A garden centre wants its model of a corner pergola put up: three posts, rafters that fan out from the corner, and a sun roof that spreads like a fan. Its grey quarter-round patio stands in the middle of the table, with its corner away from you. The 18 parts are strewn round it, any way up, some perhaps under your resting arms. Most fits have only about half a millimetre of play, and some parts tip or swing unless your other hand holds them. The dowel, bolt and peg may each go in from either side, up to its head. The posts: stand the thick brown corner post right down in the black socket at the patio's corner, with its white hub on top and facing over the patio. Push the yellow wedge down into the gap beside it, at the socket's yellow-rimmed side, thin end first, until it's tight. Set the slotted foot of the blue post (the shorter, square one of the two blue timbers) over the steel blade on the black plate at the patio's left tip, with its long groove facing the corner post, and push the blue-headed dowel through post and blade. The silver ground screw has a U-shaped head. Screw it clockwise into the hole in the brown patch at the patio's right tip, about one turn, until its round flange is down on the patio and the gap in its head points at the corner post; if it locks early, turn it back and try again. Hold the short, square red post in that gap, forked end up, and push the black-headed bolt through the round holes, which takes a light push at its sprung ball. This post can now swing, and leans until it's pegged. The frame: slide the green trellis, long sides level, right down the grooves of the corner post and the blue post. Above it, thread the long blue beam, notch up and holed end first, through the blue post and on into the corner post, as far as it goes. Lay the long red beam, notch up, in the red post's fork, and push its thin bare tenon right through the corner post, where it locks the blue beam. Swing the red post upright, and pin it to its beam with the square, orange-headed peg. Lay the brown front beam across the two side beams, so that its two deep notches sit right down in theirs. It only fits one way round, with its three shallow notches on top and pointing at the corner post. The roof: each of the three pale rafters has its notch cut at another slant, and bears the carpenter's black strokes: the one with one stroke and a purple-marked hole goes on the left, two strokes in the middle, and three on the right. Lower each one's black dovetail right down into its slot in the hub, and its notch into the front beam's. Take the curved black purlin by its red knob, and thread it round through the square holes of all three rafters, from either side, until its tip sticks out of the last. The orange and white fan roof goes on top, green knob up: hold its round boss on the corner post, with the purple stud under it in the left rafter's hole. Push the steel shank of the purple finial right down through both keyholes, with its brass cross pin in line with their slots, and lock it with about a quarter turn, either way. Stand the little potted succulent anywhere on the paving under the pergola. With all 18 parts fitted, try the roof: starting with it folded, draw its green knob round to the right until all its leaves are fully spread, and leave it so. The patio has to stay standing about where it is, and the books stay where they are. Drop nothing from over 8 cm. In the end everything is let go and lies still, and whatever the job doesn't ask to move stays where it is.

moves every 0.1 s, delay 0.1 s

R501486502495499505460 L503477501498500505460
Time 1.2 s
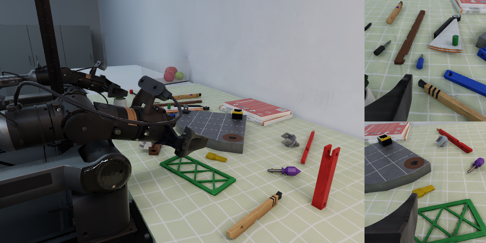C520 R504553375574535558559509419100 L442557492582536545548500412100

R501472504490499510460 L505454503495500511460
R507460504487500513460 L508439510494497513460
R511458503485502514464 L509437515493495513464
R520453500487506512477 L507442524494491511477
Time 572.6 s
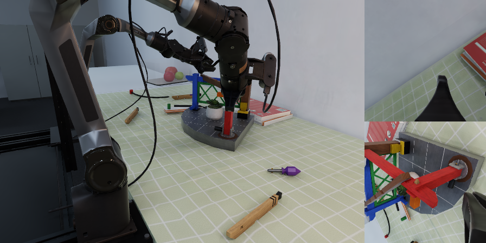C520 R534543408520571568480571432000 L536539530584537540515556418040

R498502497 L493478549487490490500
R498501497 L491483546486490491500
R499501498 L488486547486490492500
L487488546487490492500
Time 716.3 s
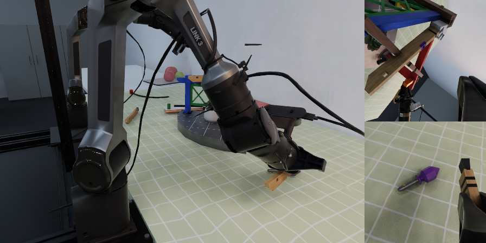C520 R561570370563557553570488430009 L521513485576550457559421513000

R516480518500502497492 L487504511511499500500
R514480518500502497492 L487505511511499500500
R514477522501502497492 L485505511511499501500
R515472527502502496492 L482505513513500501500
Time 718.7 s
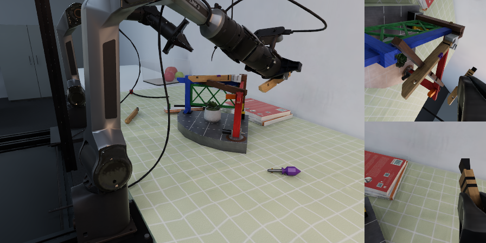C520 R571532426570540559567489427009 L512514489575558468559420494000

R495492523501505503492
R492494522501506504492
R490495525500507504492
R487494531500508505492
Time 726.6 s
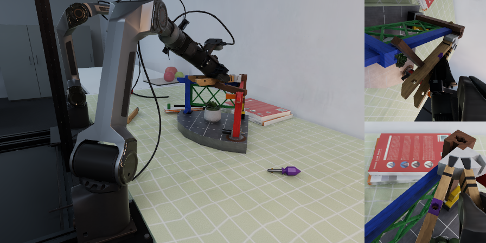C520 R539543467572556541550499413009 L512514489575558468559420494000

R500502500
R500502500
R500502499
R500502499
R500502500
R500502499
R500502499
R500502499
R500501500500500500521 L492512506502498504523
R501500500500500500521 L484524511504496509523
R501499500500500500515 L480530515504495511515
L478532516505495512500
L476532516505495512500
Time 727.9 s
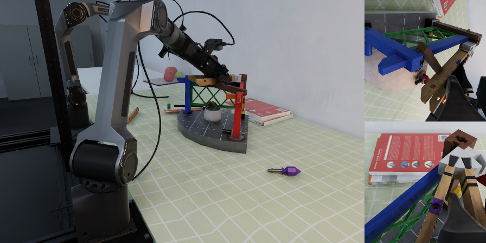C520 R539544467572556541550499414028 L507522492571565473567426494022

L476530515505495512500
R499495498 L474530514505496512500
R497492497 L473531514505496513500
R495490496 L474530512504496512500
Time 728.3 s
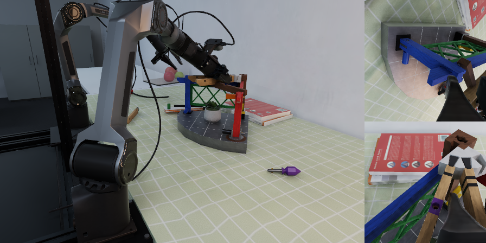C520 R539544467572556541550499414028 L500531496563575480575435493022

R492484493 L473531511504497513500
R489478490 L471531510504497513500
R488476489 L472530509504497513500
R485478491500499500500 L470530508503498513500
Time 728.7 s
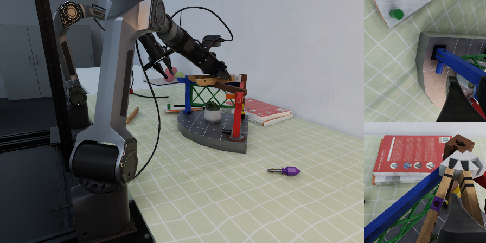C520 R537540466571556542551500414028 L490543500550585486585448493022

R483480495500497499500 L469530507503498514500
R482482497499496499500 L470529506503499513500
R476485504499492498500 L468528505503499514500
R470486509500489497500 L466528505503499515500
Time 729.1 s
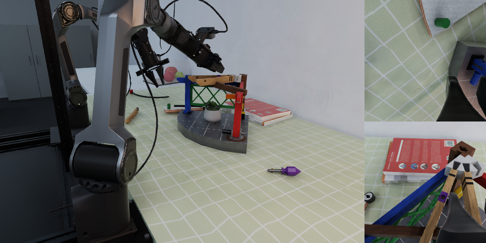C520 R531534466570555546555500417028 L481553502537592490592462493022

R469488512500487497500 L466526504503499514500
R466488515501485497500 L464526503503500514500
R465486516501483496500 L462525503503500515500
R466486514501484496500 L463524503502500515500
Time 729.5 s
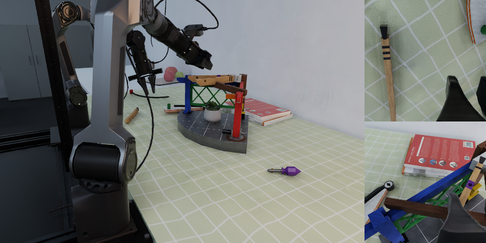C520 R521532471564554555566498425028 L470562503523597494597477492022

R465487513501484495500 L462522503502500515500
R463489512501484495500 L460522502502501515500
R464490511501484495500 L460521501502501515500
R463496511499483494500 L473513500502501510500
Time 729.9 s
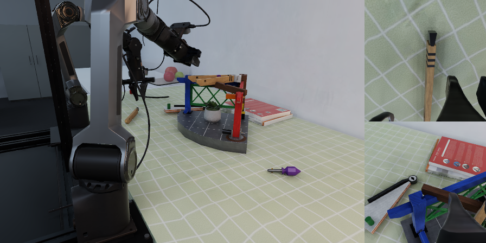C520 R509530476555552566578495438028 L458570505508600497599492491022

R461501511498481493500 L486506500501500506500
R469502507498485494500 L495502500
R478513504495488494500 L497501499
R486524502493490494500 L497501499
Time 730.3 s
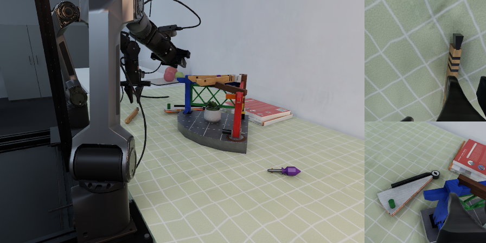C520 R497533479545551573588489454028 L454572505502600499600497491022

R490532501491491494500 L497501499
R497540499490493495500 L497501499
R502544497489494495500 L498501499
R506545495489495495500 L498501499
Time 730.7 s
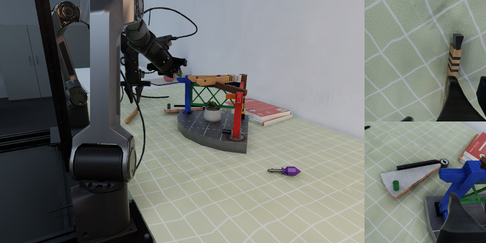C520 R494544478541556572591481464028 L454572505502600499600498491022

R507530496492497496500 L498501499
R508529494492498497500 L498501499
R509532493492498497500 L498501499
R510537491491498497500 L498501499
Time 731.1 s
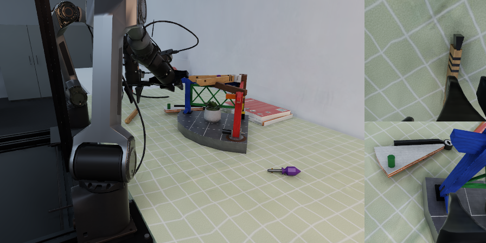C520 R495555476540562568592474469028 L454572505502600499600498491022

R509531492492499498500 L498501499
R508526492493500498500
R507521493494500498500
R507520493495499499500
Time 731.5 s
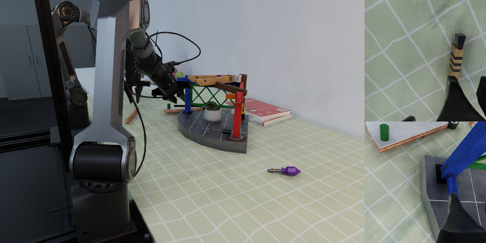C520 R497565474540566563592470473028 L453572505502600499600498491022

R507518493495499499500
R506515494496499499500
R505512495496500499500
R504511495497500499500
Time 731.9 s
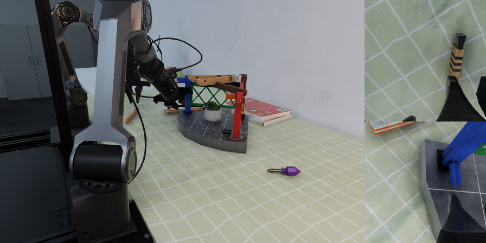C520 R499571471540569560592468476028 L453572505501600499600498491022

R504510495497500499500
R505510495
R505510495497500499500
R504507497
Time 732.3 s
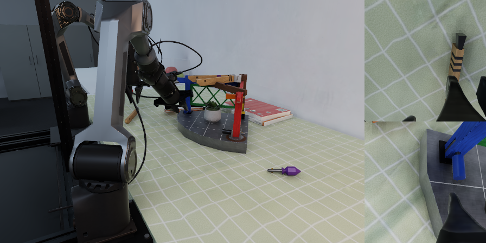C520 R500574470540570558591466478028 L453572505501600499600499491022

R503505498
R503503498
R503502498
R503501498
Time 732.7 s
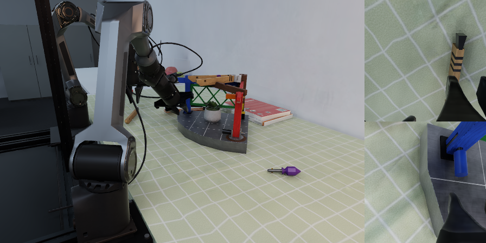C520 R500575470541571558591466478028 L453572505501600499600499491022

R503501498
R502501498
R502501498
R502501498
R502501498
R503501498
R502501498
R502501499
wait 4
L500510500
L501518499
L501521499
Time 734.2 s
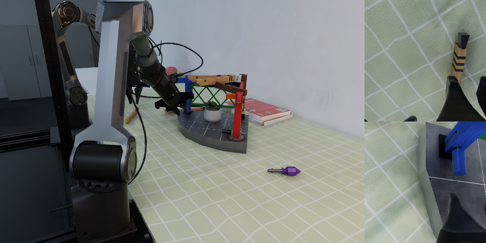C520 R500575469541571557591465478028 L452574504500600498600500491022

L504519501
L505515501
L505512501502500498500
L504510501
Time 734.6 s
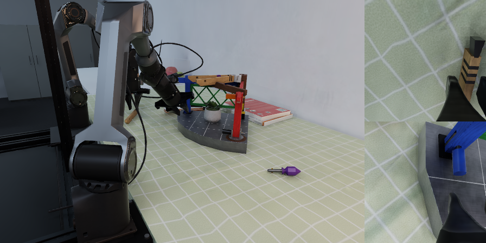C520 R500575469541571557591465478028 L452580504499600497600501491022

L504507501
L504507501
L504507501
L503509501
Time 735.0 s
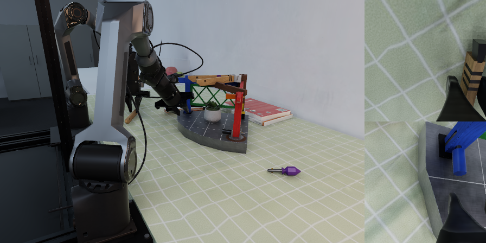C520 R500575469541571557591466478028 L452583504499600498600501491022

L503507501
L503504501
L504501501
L504500501
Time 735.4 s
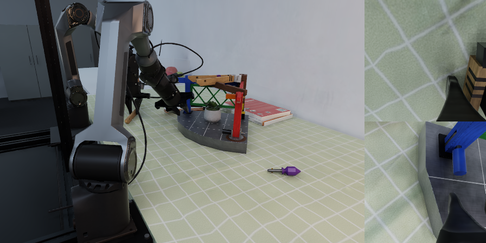C520 R500575469541571557591466478028 L452584504499600498600501492022

L504500501
L504500501
L503500501
L503500501
L502500501
hold
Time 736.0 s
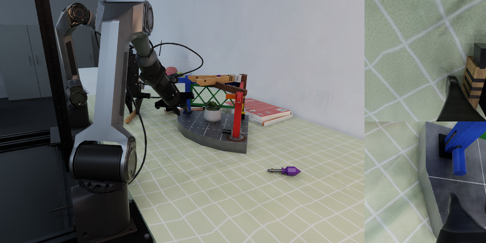C520 R500575469541571557591466478028 L453585504500600499600500491022

hold
L501500500501500499477
L501500500501500499477
L501500500500500500491
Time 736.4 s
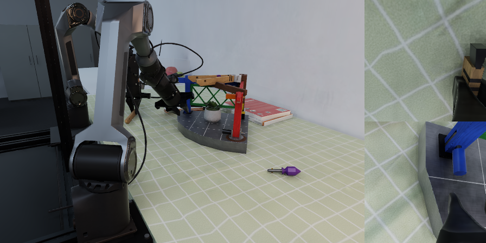C520 R500575469541571557591466478028 L453585504500600499600500491009

L501500500500500500492
L500500500500500500492
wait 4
R500500500500500500472
R500500500500500500472
R501502503500500500486
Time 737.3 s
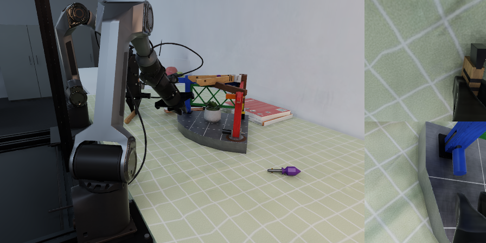C520 R500575469541571557591466478007 L453585504500600499600500491009

R501504506
R502505510
R502503513
R503501512
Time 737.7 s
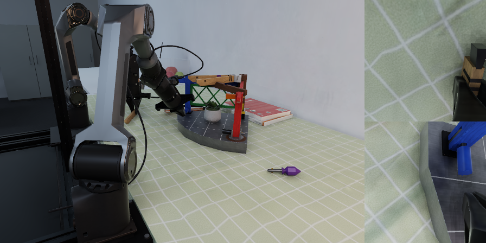C520 R501578471541572556591465478000 L453585504500600499600500491009

R502500511
R502498509
R502497508
R502496508
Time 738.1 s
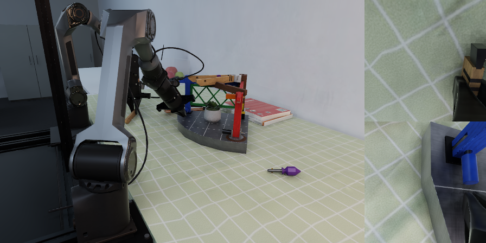C520 R501579473541572557591466478000 L453585504500600499600500491009

R502496508
R502496508
R502496507
R502496507
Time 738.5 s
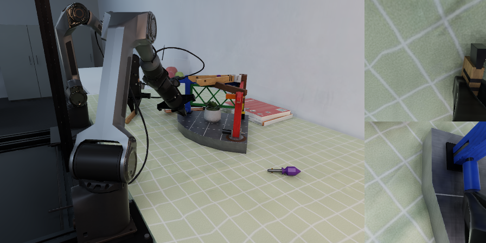C520 R502579475540572557592466479000 L453585504500600499600500491009

R503496507
R502496505
R502496504
R502496504
